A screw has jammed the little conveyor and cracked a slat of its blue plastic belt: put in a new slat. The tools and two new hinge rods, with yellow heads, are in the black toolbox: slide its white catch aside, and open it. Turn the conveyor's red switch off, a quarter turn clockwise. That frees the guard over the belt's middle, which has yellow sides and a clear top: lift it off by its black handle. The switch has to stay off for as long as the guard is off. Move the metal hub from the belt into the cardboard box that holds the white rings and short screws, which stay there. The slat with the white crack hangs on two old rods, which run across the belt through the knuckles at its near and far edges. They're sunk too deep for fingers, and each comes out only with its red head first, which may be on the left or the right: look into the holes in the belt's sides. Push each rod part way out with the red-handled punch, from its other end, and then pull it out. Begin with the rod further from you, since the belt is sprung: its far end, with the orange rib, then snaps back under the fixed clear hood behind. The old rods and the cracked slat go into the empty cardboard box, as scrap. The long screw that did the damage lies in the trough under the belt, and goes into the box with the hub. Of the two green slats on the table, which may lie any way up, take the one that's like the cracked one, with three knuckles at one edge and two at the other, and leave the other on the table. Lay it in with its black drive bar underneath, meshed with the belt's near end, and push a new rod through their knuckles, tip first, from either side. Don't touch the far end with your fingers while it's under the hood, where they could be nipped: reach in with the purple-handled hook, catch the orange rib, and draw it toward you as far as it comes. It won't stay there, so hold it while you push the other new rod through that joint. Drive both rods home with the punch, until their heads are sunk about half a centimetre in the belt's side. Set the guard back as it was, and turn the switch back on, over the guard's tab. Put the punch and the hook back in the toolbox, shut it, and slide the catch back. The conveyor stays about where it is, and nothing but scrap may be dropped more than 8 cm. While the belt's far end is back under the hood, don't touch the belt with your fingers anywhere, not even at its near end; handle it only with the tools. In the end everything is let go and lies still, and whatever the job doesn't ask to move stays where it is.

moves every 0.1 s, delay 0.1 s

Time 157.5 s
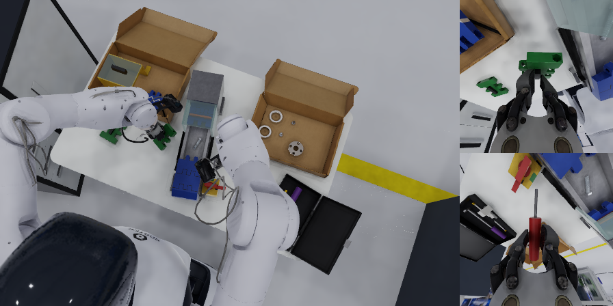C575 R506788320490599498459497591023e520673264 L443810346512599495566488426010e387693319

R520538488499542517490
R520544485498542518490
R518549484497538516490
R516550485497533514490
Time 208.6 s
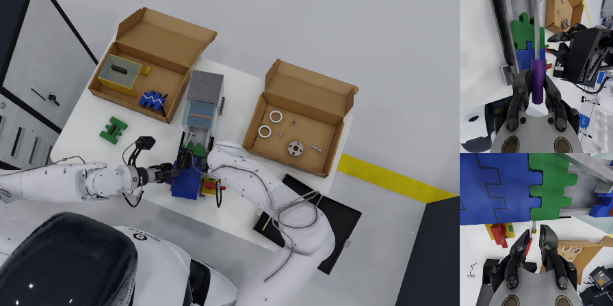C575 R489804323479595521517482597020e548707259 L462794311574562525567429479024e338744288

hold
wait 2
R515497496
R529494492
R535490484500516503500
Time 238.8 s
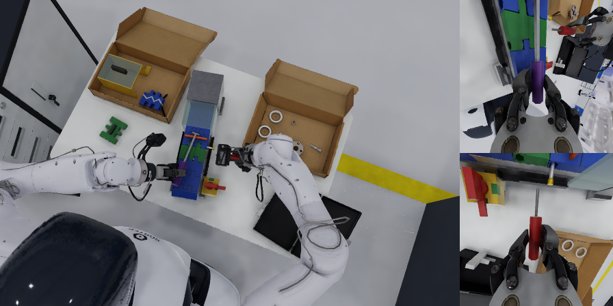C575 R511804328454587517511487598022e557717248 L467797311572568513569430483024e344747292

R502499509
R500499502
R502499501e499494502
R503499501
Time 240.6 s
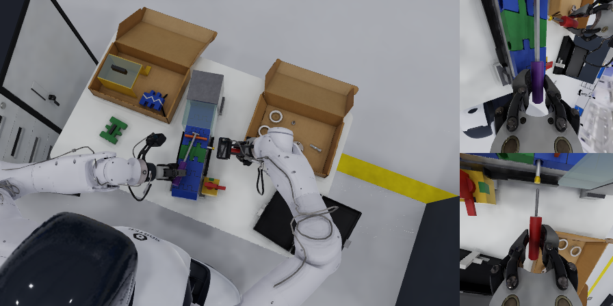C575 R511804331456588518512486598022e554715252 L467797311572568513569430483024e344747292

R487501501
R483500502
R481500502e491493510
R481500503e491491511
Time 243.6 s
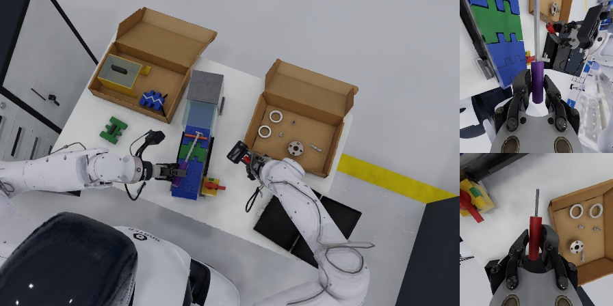C575 R523803320469586541566488574022e566711232 L471781308582557506557419485024e342744292

R519504461497533503490 L511481524489502475490
R517504462498533503490 L512482525489502474490
R517505461498534503490e506510460 L514481523489502474490
R519505458497534504490e503510460 L514482524489502474490
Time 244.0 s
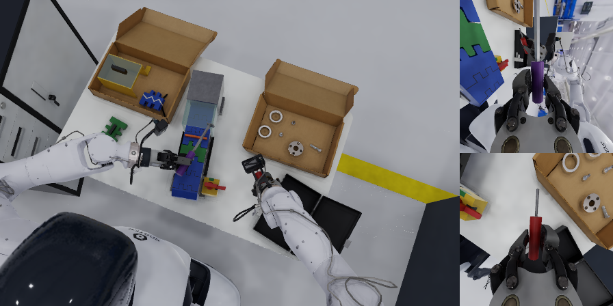C575 R531804306489586550594492534022e571712216 L477771313597521493521402498024e343748290

R519505456497533504490 L514482524489502474490
R522507460498533503490 L513483524489502474490
R521510463498533503490 L513482523488502474490
R525517471498534503490 L514482523488502474490
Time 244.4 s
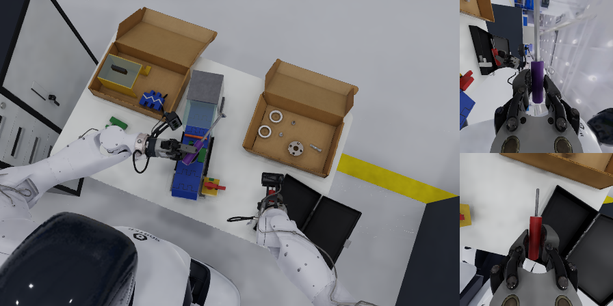C575 R540806291510587549599497486022e572714203 L483761319597480486482403515024e355758290

R527522478498534504490 L515482524489502474490
R517516487498519502490 L509490518494500486490
R505507494499505500490 L503499512498498497490e512506497
L499500508e502503497
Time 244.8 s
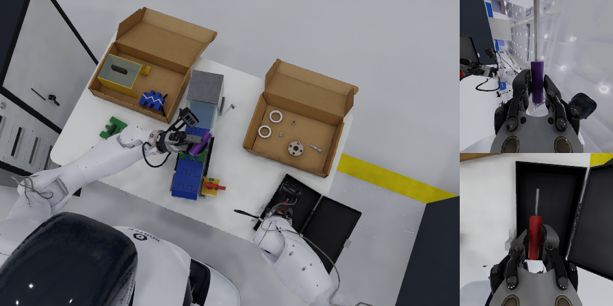C575 R548812284523588542588500452022e571717201 L487755324587453487457414528024e370766289

L499500505
L499501505
L499501504
L499501504
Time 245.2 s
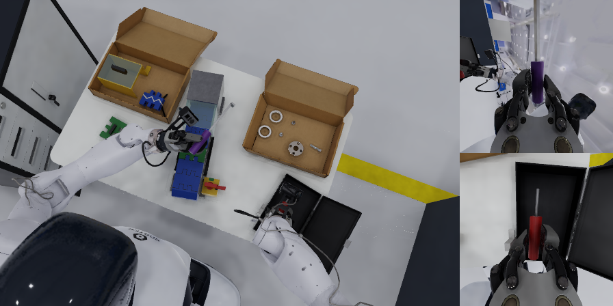C575 R548812284523588542588500452022e571718201 L487755325587452487457414528024e371766289

L500500503
hold
hold
hold
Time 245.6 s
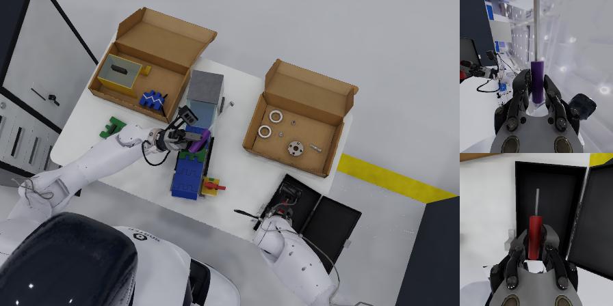C575 R548812284523588542588500452022e571718201 L487755326587453488457414528024e371766289

R499519498
R498539497
R497538496
R498525496
R499511500
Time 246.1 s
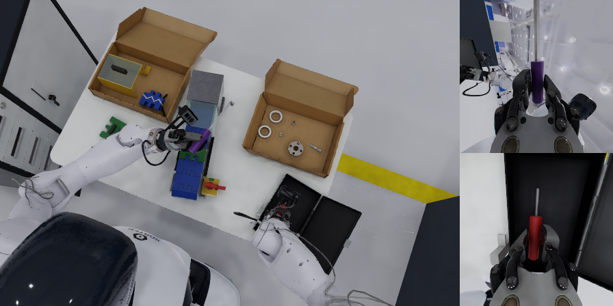C575 R548823283524588542587500452022e571722205 L487755326587453488457414528024e371766289

R498504500
R498501501
R499501501
R499501501
R498501501
R499501500
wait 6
R499501500500500501514
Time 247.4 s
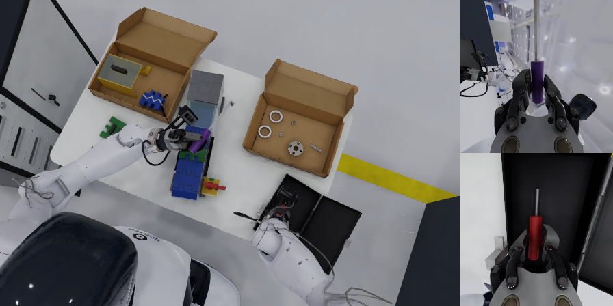C575 R548824283524588542587500452022e570723205 L487755326587453488457414528024e371766289

R499501500500500501513
R500501499499500500510
hold
hold
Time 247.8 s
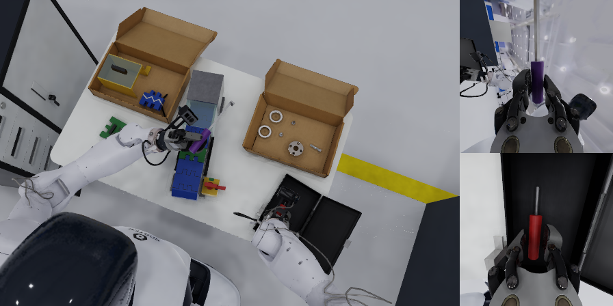C575 R547825283523588541587500452034e570723205 L487755326587453488457414528024e371766289

R500499502
hold
R500478501
R500458500
R496443505506500506500
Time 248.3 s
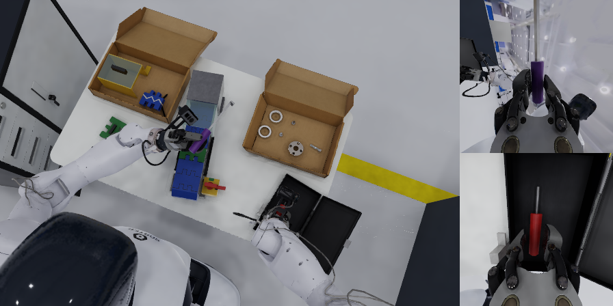C575 R547820283523589540588499452034e571721203 L487755326587453488457414528024e371766289

R492440507509500513500
R491449509512500519500
R489457512515500523500
R485463516515501525500
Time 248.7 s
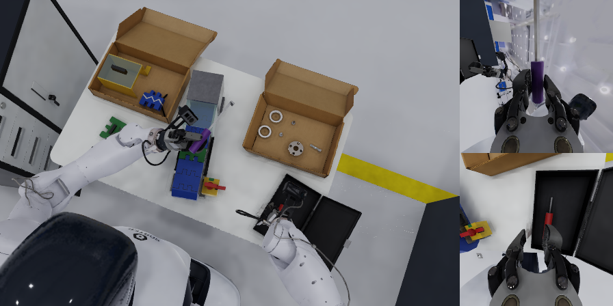C575 R542799286502585553586526455034e570712190 L487755326587453488457414528024e371766289

R480463523516501527500
R476465530517501528500
R476468532516501527500
R474473531515500528500
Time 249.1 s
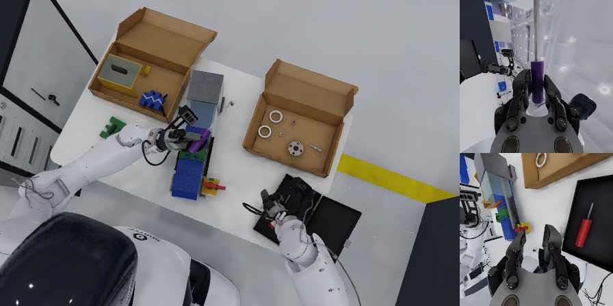C575 R532784296471564571566567467034e569710184 L487755326587453488457414528024e371766289

R473478528515499528500
R474480528515500528500
R472479528515499529500
R469478532515499529500e501531536
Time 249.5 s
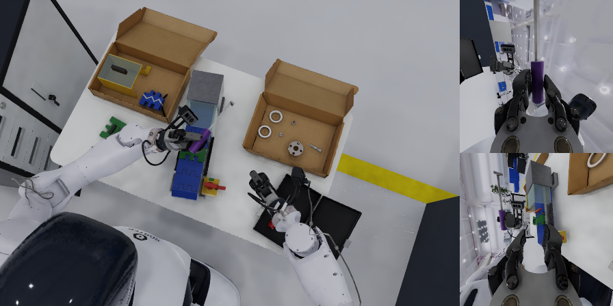C575 R521771309450527582532594488034e571715194 L487755326587453488457414528024e371766289

R467478535514499528500e496538541
R468479534513499526500
R471483533512499524500
R472486537509499517500
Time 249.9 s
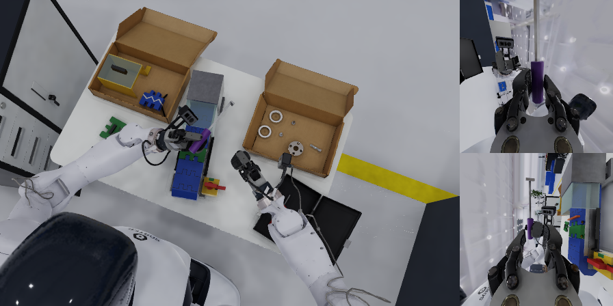C575 R509762323446488583493599509034e569727210 L487755326587453488457414528024e371766289

R470489542506499511500
R482491526503500505500e487520521
R493497508e494511503
R502501500
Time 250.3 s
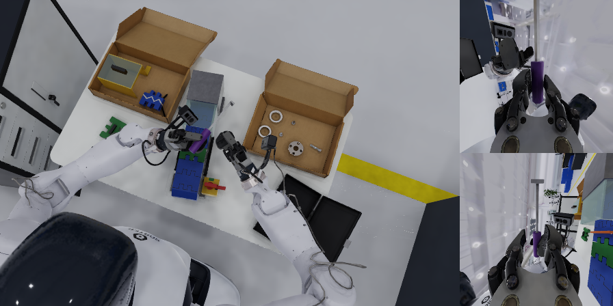C575 R500758335447475581480597516034e564737223 L487755326587453488457414528024e371766289

hold
hold
hold
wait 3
R493498512501500500487
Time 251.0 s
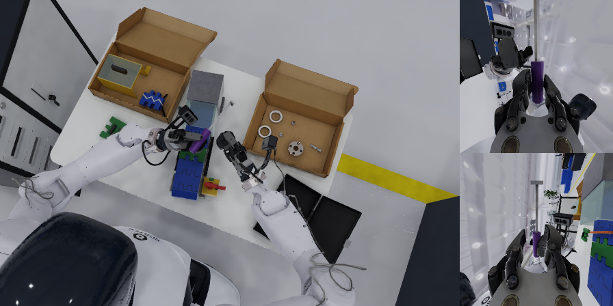C575 R500758335448476582480597516034e563738223 L487755326587453488457414528024e371766289

R487497525502501499487
R484493526502500499491
R487492520
R494495511501500500479e494506507
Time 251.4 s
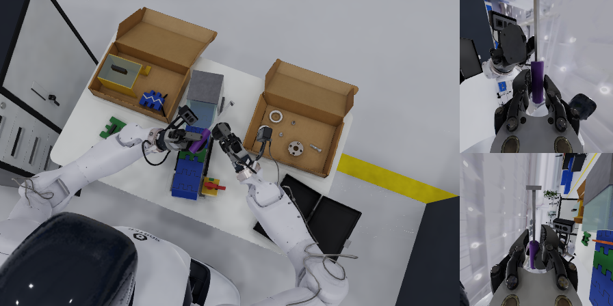C575 R496757342448475582481597517021e560740228 L487755326587453488457414528024e371766289

R497497504501500501480e497505501
R499500501500500501490
hold
hold
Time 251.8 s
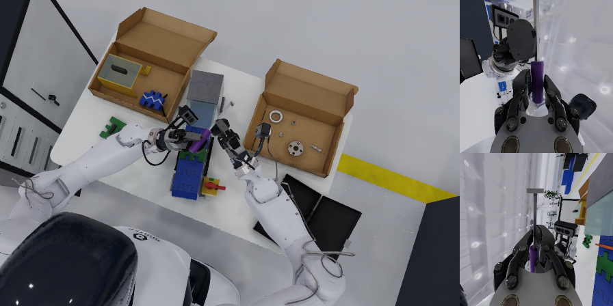C575 R495756344448474582481596518006e559741229 L487755326587453488457414527024e371766289

hold
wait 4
L500500499500500500524
L500500499500500500524
L500500499500500500518
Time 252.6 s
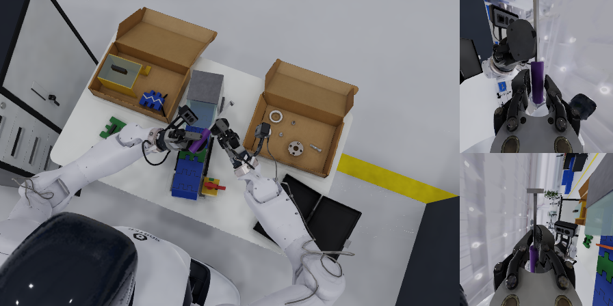C575 R495756344448474582480596518006e559741230 L487755326587452488457414528035e371766289

hold
hold
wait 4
L481505503
L462510506
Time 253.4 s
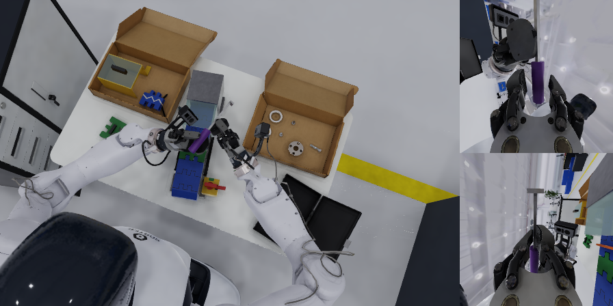C575 R495756344448474582480596518006e559741230 L486755326587452488457414528045e369766289

L454511518506497511500
L456507525512495521500
R518512484492500487496 L457499531517494526500
R535525467483500475496 L460498531519495528500
